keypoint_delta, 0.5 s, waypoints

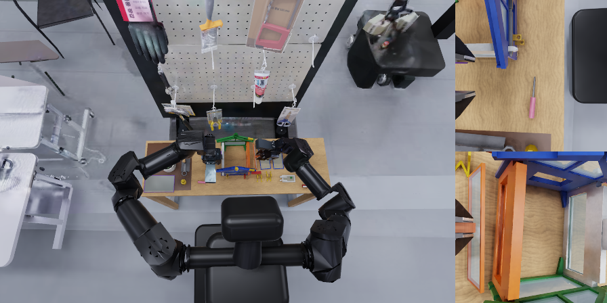R 166 1234 385, -51 86 -3, -6 0 100, 11. L -71 1124 324, -1 100 0, -100 -1 -3, 33. Camera 1354, 0 95 32, 100 0 0

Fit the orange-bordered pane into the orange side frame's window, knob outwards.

R488513501498499510499499488 L500500500495500500504500500
